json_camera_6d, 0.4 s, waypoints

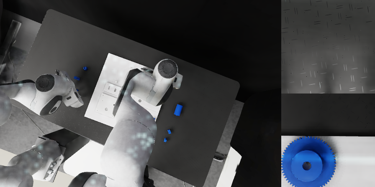R 99 -73 837, 2 4 100, 94 35 -3, 55. L -359 -19 886, 0 7 100, 49 87 -7, 60. Camera 910, 0 -5 -100
{"right": {"position": [0.099, -0.073, 0.837], "rotation": [0.347, -0.937, 0.035, 0.938, 0.346, -0.033], "gripper": 0.055}, "left": {"position": [-0.359, -0.019, 0.886], "rotation": [0.869, -0.494, 0.033, 0.495, 0.866, -0.066], "gripper": 0.060}}

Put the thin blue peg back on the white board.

{"right": {"position": [0.102, 0.018, 0.813], "rotation": [0.348, -0.936, 0.049, 0.938, 0.347, -0.020], "gripper": 0.060}, "left": {"position": [-0.355, -0.020, 0.883], "rotation": [0.869, -0.495, 0.019, 0.496, 0.867, -0.048], "gripper": 0.060}}
